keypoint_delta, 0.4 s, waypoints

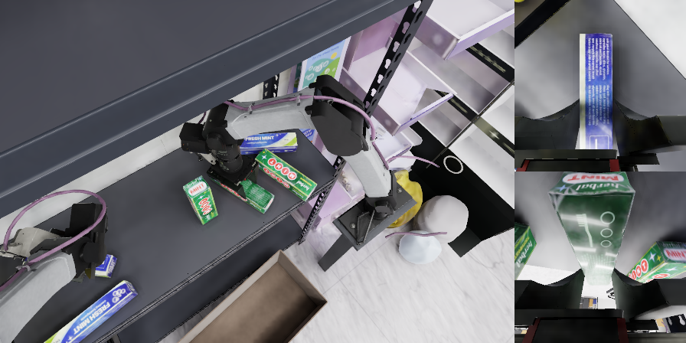R -29 760 353, 8 99 -8, 57 2 82, 46. L -452 765 160, -77 63 10, 11 -2 99, 48. Camera 795, 0 88 47, 100 0 0

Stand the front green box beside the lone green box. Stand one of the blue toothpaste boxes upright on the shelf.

R491428501534500536483497462 L497415533494500457504498541
